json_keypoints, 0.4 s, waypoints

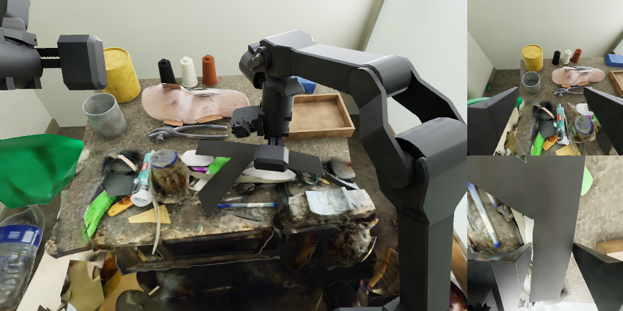R 366 -88 46, -8 -2 -100, 98 -18 -7, 50. L 351 247 290, 78 -2 -63, -2 -100 1, 86. Camera 8 3 540, 59 -1 -81, -2 -100 0
{"right": {"points": [375.3, -85.6, 165.6, 331.6, -82.0, 48.5, 400.0, -94.8, 43.4]}, "left": {"points": [257.6, 249.5, 365.2, 349.9, 194.0, 290.3, 351.7, 300.0, 289.0]}}

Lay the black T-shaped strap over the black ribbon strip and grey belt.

{"right": {"points": [383.5, -103.4, 164.6, 339.7, -100.3, 48.5, 402.1, -112.1, 42.2]}, "left": {"points": [257.6, 249.6, 365.1, 349.9, 194.2, 290.1, 351.6, 300.2, 288.9]}}
